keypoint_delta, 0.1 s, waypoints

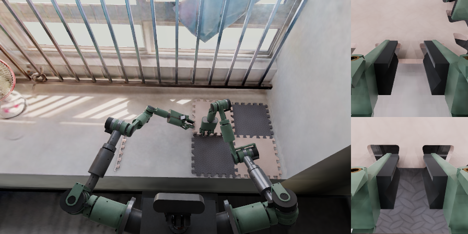R 194 1328 646, -3 100 -1, 100 3 -5, 21. L 100 1324 719, 83 56 -4, -4 -1 -100, 25. Camera 1380, -1 86 51, 100 1 0

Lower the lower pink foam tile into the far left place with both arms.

R500506502521500499479499501 L500506500501500525499500475
